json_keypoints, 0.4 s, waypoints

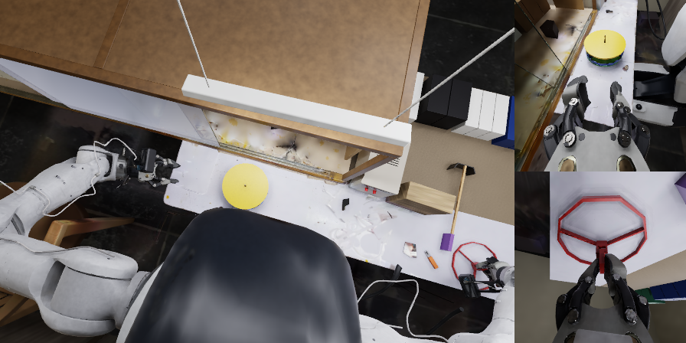R 229 -786 30, 10 -18 -98, 87 50 0, 8. L 265 296 117, 19 -91 -38, -98 -20 0, 37. Camera 183 0 1027, 17 4 -98, 25 -97 0
{"right": {"points": [217.5, -764.0, 147.9, 217.2, -792.7, 30.5, 241.8, -778.8, 30.4]}, "left": {"points": [242.2, 404.9, 161.6, 237.1, 290.2, 116.5, 293.1, 301.9, 116.7]}}

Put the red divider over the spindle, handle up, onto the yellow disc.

{"right": {"points": [218.3, -764.1, 167.0, 222.2, -791.0, 49.7, 239.5, -781.0, 49.7]}, "left": {"points": [242.1, 404.8, 161.5, 237.4, 290.1, 116.5, 292.9, 301.8, 116.7]}}
